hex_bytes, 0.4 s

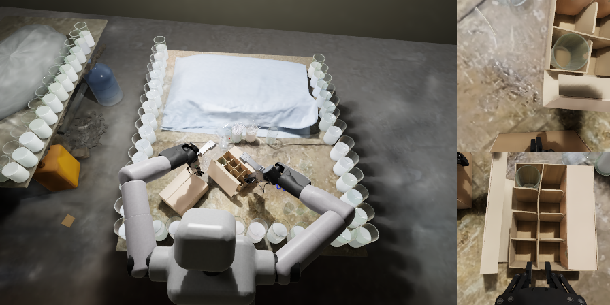R 134 1218 585, -33 88 34, 72 0 70, 21. L -140 1258 623, 6 100 7, 77 0 -63, 0. Camera 1320, 2 85 52, 100 -2 0

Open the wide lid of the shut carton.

800800800800800800B2F7A48206EE800800800FFF
